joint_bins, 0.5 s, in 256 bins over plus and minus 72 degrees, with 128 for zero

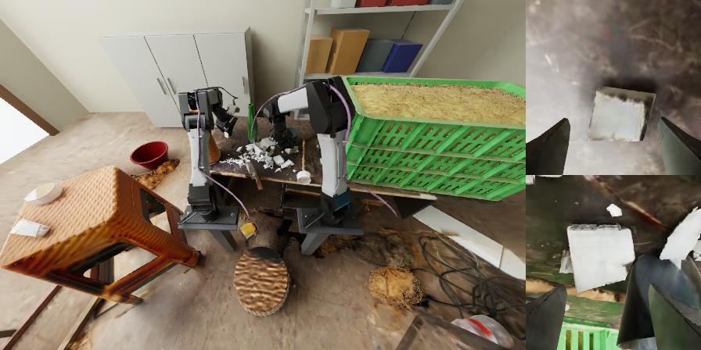R joints 30 117 88 -57 13 -96, 387 -95 52, 17 -17 -97, 82 57 4, 57. L joints 6 142 125 -52 13 40, 540 269 26, 37 -19 -91, -58 -81 -6, 60. Camera -248 -1 547, 65 5 -76, 4 -100 -3

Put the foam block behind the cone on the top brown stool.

128 130 126 132 128 128 168 128 128 125 132 128 128 179
